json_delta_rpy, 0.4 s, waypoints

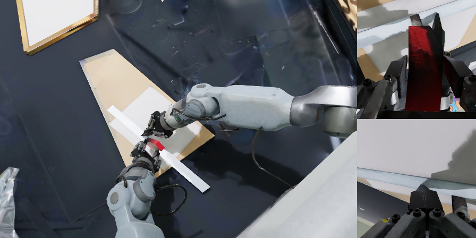R 481 72 22, 34 56 -76, -92 5 -38, 0. L 415 81 97, 44 -51 -74, 89 14 44, 43. Camera 143 200 1126, 26 -22 -94, -64 -77 0

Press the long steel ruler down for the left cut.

{"right": {"position": {"x": -3.8, "y": -3.1, "z": -5.0}, "rotation": {"roll": -0.7, "pitch": 0.6, "yaw": 0.0}}, "left": {"position": {"x": -31.6, "y": -3.8, "z": -0.1}, "rotation": {"roll": 0.2, "pitch": 0.0, "yaw": 0.1}, "grip": 0.22}}
